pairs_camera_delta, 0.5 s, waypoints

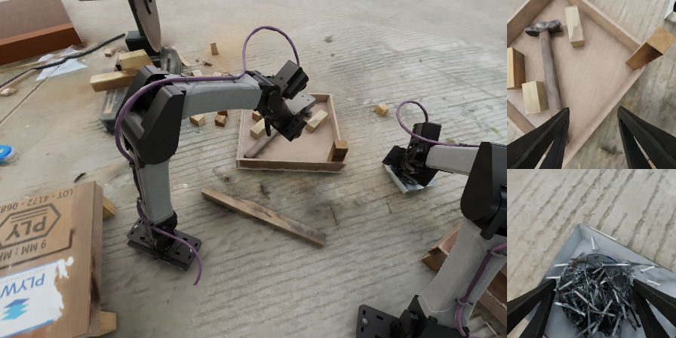R 516 -3 821, 38 12 92, 73 57 -38, 89. L 114 -121 737, 41 20 89, 64 63 -43, 55. Camera 701, 1 -57 -82

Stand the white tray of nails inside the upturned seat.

R: position x=+0 y=+3 z=+1 rotation rx=-0.9 ry=-0.1 rz=+0.0 grip=-40 | L: position x=+0 y=+1 z=+0 rotation rx=-0.1 ry=-0.1 rz=-0.3 grip=+1
